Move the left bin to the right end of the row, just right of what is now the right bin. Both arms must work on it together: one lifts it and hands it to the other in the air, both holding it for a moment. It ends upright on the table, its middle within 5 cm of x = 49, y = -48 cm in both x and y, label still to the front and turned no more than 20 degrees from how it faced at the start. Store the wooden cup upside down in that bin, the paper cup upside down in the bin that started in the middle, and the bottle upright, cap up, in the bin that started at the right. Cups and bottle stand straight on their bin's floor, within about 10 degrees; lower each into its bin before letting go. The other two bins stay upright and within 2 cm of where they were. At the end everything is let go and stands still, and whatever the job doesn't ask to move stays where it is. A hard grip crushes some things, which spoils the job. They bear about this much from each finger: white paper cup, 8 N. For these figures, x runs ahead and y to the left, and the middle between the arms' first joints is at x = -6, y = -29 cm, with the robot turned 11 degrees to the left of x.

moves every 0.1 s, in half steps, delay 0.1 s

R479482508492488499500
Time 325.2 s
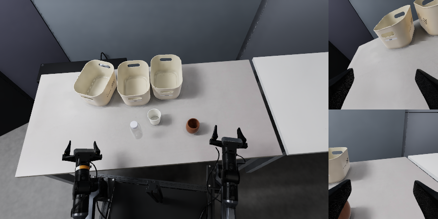C561 R571714343511511599599505489100 L402722328471526592587548514100

R458464516486476499500
R424440533476460498495
R403426544470450495495
R382428552469444491493
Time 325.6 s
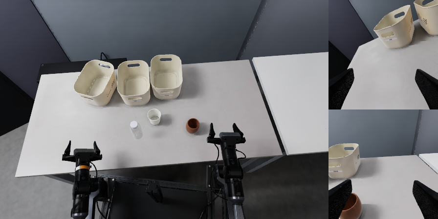C561 R561707347491523597600505508096 L402722328471526592587548514100

R370436557469444489495
R360454554469446487494
R354468552471448485500
R349484541476452483495
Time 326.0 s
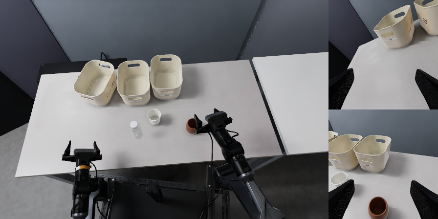C561 R537698356463541583592504539088 L402722328471526592587548514100

R346494533478452480500
R343506520480456482494
R344514512482456480495
R345524498484458482494
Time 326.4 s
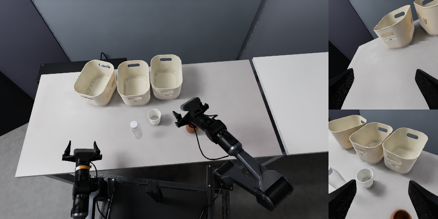C561 R511699361448556564579502562082 L402722328471526592587548514100

R346534489484460480500
R350540475486462482494
R353546467488462483500
R366550458490466483495
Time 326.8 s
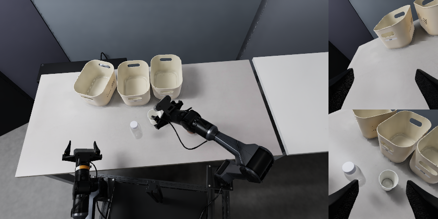C561 R485706358442567546563501578075 L402722328471526592587548514100

R376550453492468483500
R406540458493476487500
R429532467495482489500
R462516482499490494500
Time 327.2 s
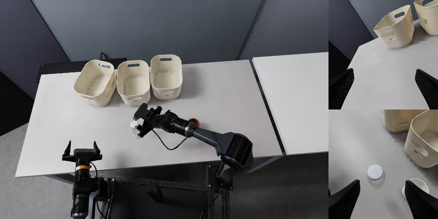C561 R468714350441574533550501587072 L402722328471526592587548514100

R481506494500494498500
R494500499
R496498502
R496496502
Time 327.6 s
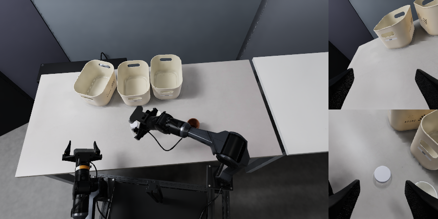C561 R466715349441575532548500588072 L402722328471526592587548514100

R496498502
R496498502
R498498502
hold
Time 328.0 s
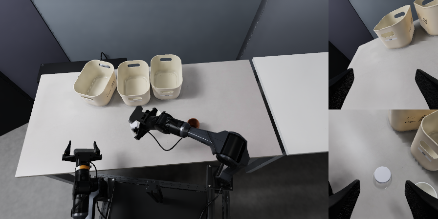C561 R466715349441575532548500588072 L402722328471526592587548514100

hold
hold
hold
R487522509500500500495
R474546516500500500495
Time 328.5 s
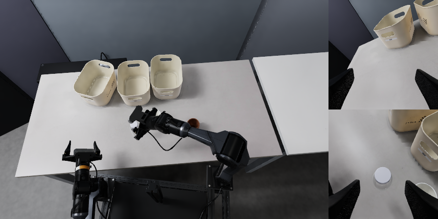C561 R465715349441575531547500588070 L402722328471526592587548514100

R464564520500500500486
R462570520502500502488
R468554515502500502493
R477538510
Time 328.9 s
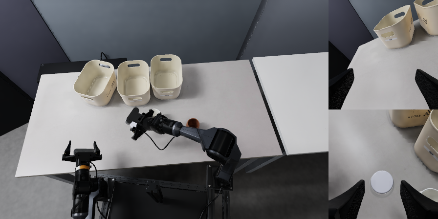C561 R460727353442575531548500588056 L402722328471526592587548514100

R487518505
R492506499
R494500497
R496498498
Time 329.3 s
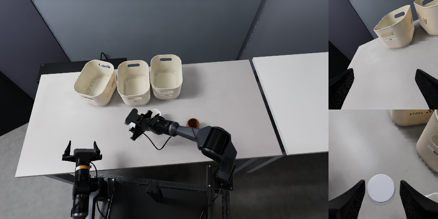C561 R459730354442575532548500588055 L402722328471526592587548514100

R496498498
R496498498
hold
hold
hold
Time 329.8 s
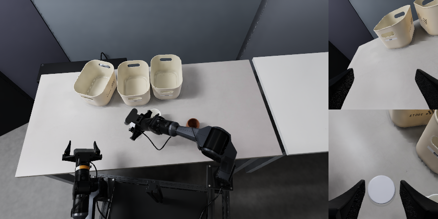C561 R458729354441575532548500588055 L402722328471526592587548514100

hold
hold
R502502500500500500465
R502502500500500500465
R502502500500500500480
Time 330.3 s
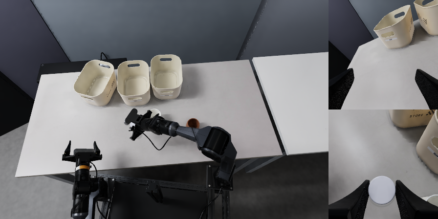C561 R458729354441574532548500588036 L402722328471526592587548514100

R502502498500500498486
R502502498500500500486
R502502498500500500486
R506472505 L493472509494496495500
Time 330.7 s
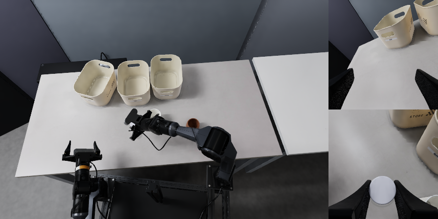C561 R458729354441574532548500588036 L402722328471526592587548514100

R507444507 L486446517487492493500
R513398513 L475410546477488486491
R514354523 L469394567470486479491
R521332534502504504490 L466398599468488475490
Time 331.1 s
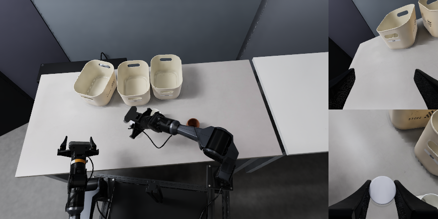C561 R459718355442575531547500588036 L398709334468537587589544515092

R528330539502506502490 L466412619466492474494
R542346561502512502490 L464440637469498473491
R556362578504518502490 L463460645471500471493
R570396606506528505490 L461484649475502469491
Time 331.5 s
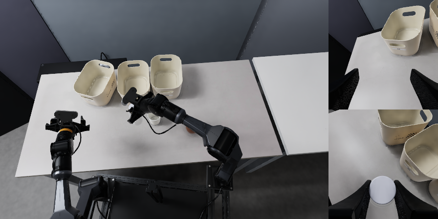C561 R463692365442573536553499585036 L391695356471556577594533511081

R576428622506536505490 L460500653477506470494
R581466637508542505490 L457522650481508470491
R584488645508544505490 L457532648483510472493
R585496649509546507490 L455550644487512471491
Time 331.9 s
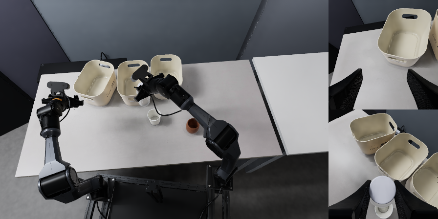C561 R476684386449570550569499572036 L383698383484570570598518504069

R583494653513548509490 L454562640491512471494
R583490653515548510490 L455572626495514471492
R583486653515548510490 L456574614497514474494
R582486645513546509490 L467562587498512478494
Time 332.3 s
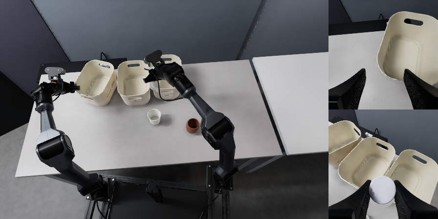C561 R489686411463566565586499551036 L374710405500574567600502498059

R579486637513544507490 L478550562500510484500
R566488607512534505490 L491526533501506490500
R554490580508528503490 L500508516503504494500
R536490544504516502490 L503496506
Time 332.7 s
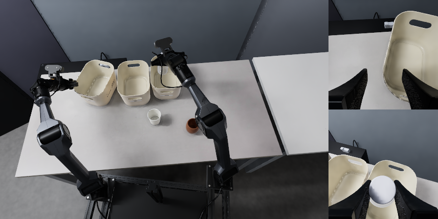C561 R499687430475561575595500532036 L370718412506575566600496495055

R522488518504508500490 L504494502
R514488505 L502494502
R510486503 L502496502
R510484503
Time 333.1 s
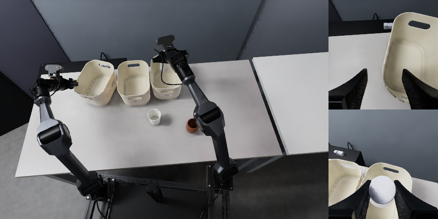C561 R500687432476561575595500530036 L371717413507574567600495495055

R510484503
R510484503
R508486503
R504486500
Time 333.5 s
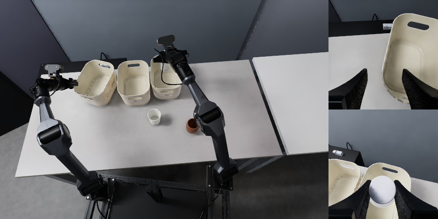C561 R501687433477561576596499529036 L371717413508574567600495494055

R502488500
R500492500
R500496498
hold
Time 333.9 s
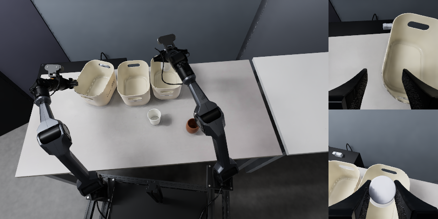C561 R502686433477560577596499529036 L371717413508574567600495494055

hold
R500504500
R500508502
R500506502
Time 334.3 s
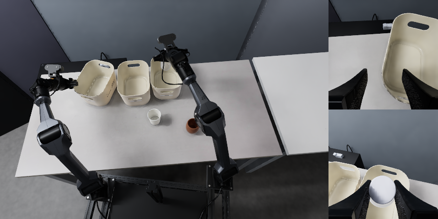C561 R502685433477560577596499529036 L371717413508574567600495494055

R500506502
R500506500
R500506500
R500504500
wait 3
R497524508496502500490 L501518510
R496548516492502499490 L502536518
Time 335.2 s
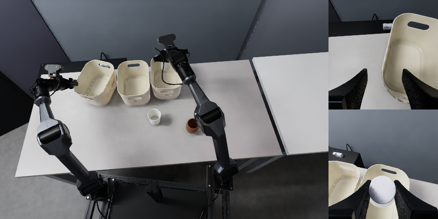C561 R502686433477560577596499529036 L371717413508574567600494494055

R493588527486502499490 L503556528498500500491
R492618537482504496490 L507566535500500502491
R491632533482504496490 L511564535500502502487
R491634525482502498490 L511556531502502502491
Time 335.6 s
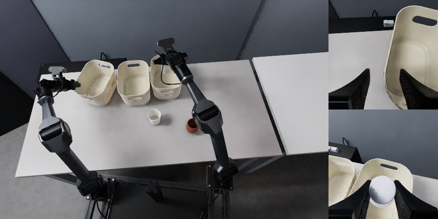C561 R501702437481567572596499527036 L371727417508575566600495494043

R492616515486502499490 L510542523502500500495
R495602508488502499490 L506530517
R496576504490502499490 L507518511
R496554502494500499490 L508512505
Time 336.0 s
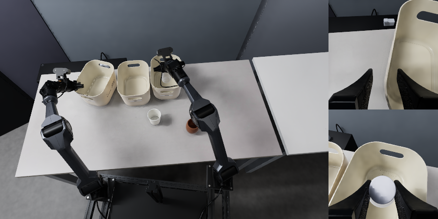C561 R501720439482572567597500526036 L371732420508574567600495494038

R498538502 L508508503
R498528500 L508508503
R498528500 L508506503
R498526500 L508506503
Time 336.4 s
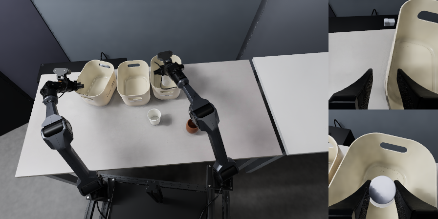C561 R500725439482573566596500526036 L371733420508574567600495494038

R498518500 L506506501
R498512500 L504504500
R498510500498500500535
R498510498498500500535
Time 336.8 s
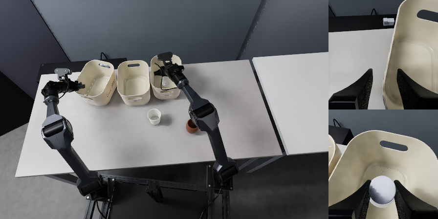C561 R501726439482573566597500526045 L372733421508574567600495494038

R498510498498500500524
R498510498498500500506
R500510498
R500508498
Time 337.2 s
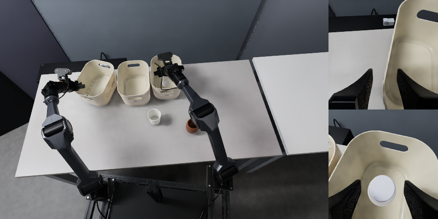C561 R500726439482573566597500526069 L372733421508574567600495494038

R500506498
hold
hold
hold
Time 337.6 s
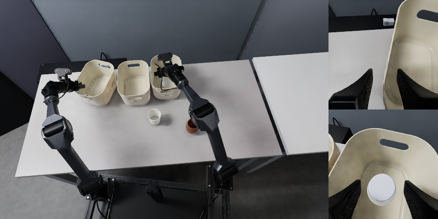C561 R501727439482573566597500526069 L372733421508574567600495494038

hold
L500500500500500500462
L500500500500500500462
L500500500500500500478
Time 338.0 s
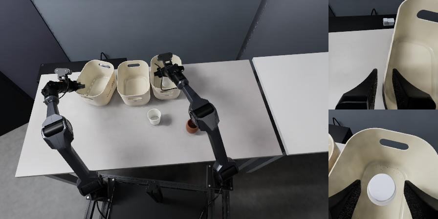C561 R501727439482573566597500526069 L372733421508574567600495494008

L500500500500500500493
L498500500500500500493
L498500500500500500493
R501474494 L496472498
R503450486 L494444497
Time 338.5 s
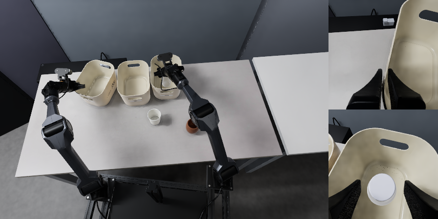C561 R501727439482573566597500526069 L372733421508574567600495494008

R509408473502502500500 L493400487504498500493
R514370461 L490358477510496499493
R520348446510504503500 L489328465516494498493
R525346434512506505500 L488312459520492498493
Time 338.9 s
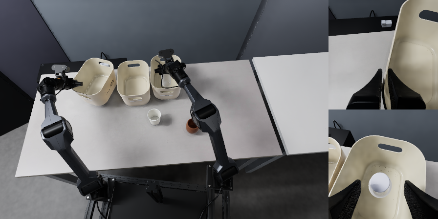C561 R503712435483572567597501524069 L372719418509574567600495492008

R527354428513510507493 L501314452520492498493
R532364427512514505493 L513320447520490498493
R534368425512514505492 L554346447516490498493
R536368423511516507500 L588366447516490498493
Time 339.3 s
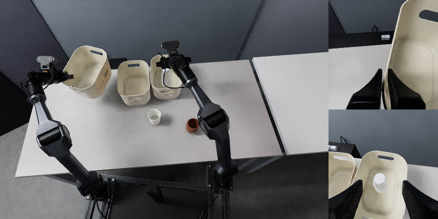C561 R507687424484566574598504518061 L374693410507568573600495496008

R535376427511516507495 L625408454514492497493
R535382433511516507500 L645442462512492497493
R528404446510512505500 L648464471510490497493
R522424458508510505500 L643472474512490499493
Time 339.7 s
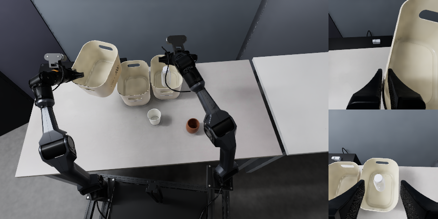C561 R512668414487560579599508511057 L398685403506566575600495497008

R515454473504506502500 L641472474512488499493
R510476485 L641468476514488497493
R505488490 L641466476517488496493
R505490492 L641466476517488496493
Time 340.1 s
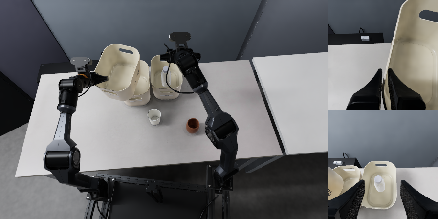C561 R513664411488559580599509509057 L424686398502566575600497500008

R505488494 L641466476517488496493
R503488494 L643466476517490494493
R503490494 L633468477515490493493
R502494496 L624474482513490495493
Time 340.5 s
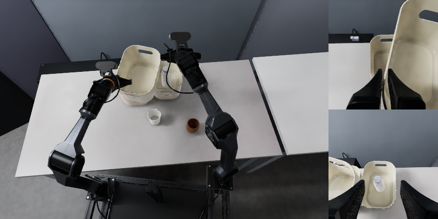C561 R514663411488559580599509508057 L450685393500564577600497502008

R502496498 L596472490513490495493
L571470493513492495493
L534468499513492495493
L512466503511494495493
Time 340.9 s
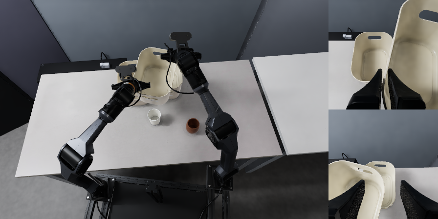C561 R514662411488559580599508508057 L464686390498563578600497505008

L497466506511496495493
L495466508511496495493
L495468508511498495493
L495468508511498495493
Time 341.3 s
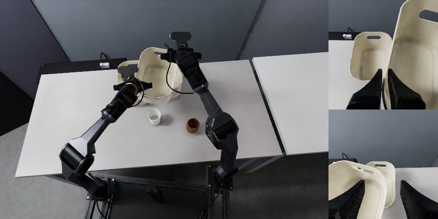C561 R514662411488559580599508508057 L464686390497562578600497506008

L497470506509498495493
L498476504508498497493
L500484502504500496493
L500490500
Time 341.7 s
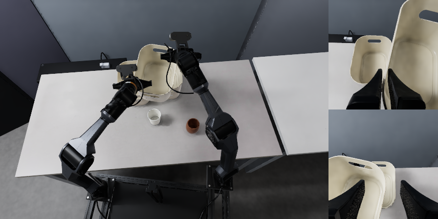C561 R514662411488559580599508508057 L464683391497560580600496507008

L502494500
hold
hold
hold
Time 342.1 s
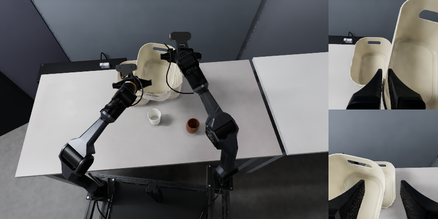C561 R514662411488559580599508508057 L464682391498559581600495507008

hold
hold
hold
hold
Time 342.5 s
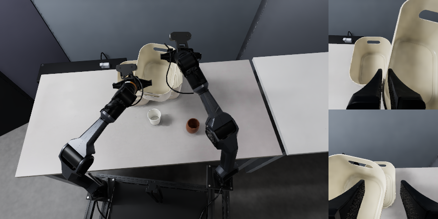C561 R514662411488559580599508508057 L465682391498560580600495506008

hold
R499526510502502502495
R500552522502506502495
R496568540502506502485
R495574550502504502486
R495560546502502500492
